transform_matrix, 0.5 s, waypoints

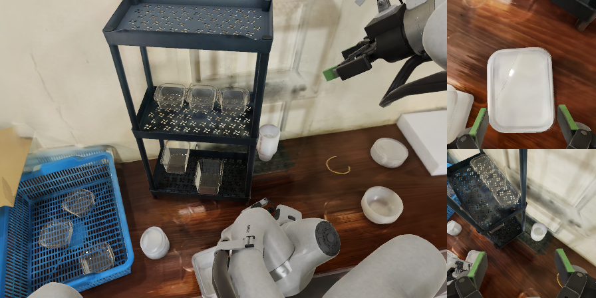R 421 -348 521, 52 48 -71, 67 -74 0, 90. L 245 -149 51, 39 31 -87, 45 -88 -11, 91. Camera -117 -2 925, 64 -12 -76, -18 -98 0
right matrix: 0.523 0.674 0.521 0.421 0.477 -0.739 0.477 -0.348 0.706 -0.001 -0.708 0.521; gripper: 0.090
left matrix: 0.802 0.452 0.391 0.245 0.346 -0.885 0.312 -0.149 0.487 -0.114 -0.866 0.051; gripper: 0.091

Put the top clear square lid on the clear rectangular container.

right matrix: 0.523 0.675 0.520 0.421 0.477 -0.738 0.477 -0.348 0.706 -0.001 -0.708 0.521; gripper: 0.091
left matrix: 0.803 0.435 0.407 0.247 0.325 -0.892 0.313 -0.139 0.499 -0.119 -0.859 0.044
